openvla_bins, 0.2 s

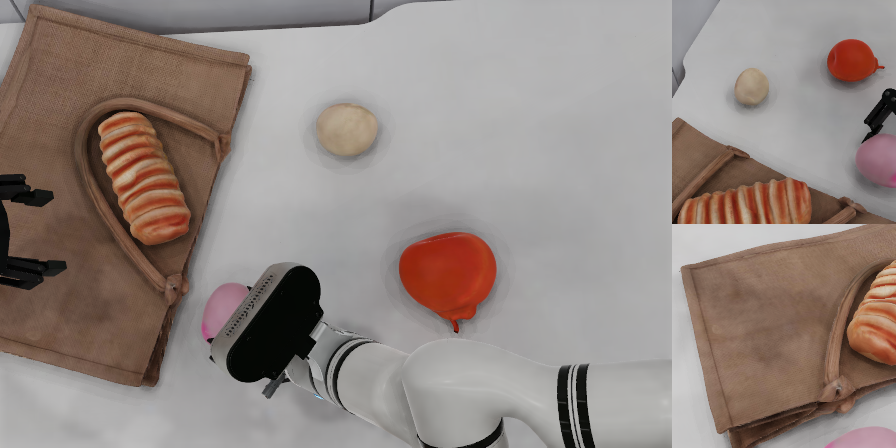R -91 94 888, -53 -11 84, 57 -78 25, 52. L -254 7 793, 62 8 78, 26 92 -30, 59. Camera 932, 0 -30 -95

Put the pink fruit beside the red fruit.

160 109 131 129 129 128 50 128 128 128 128 128 128 255
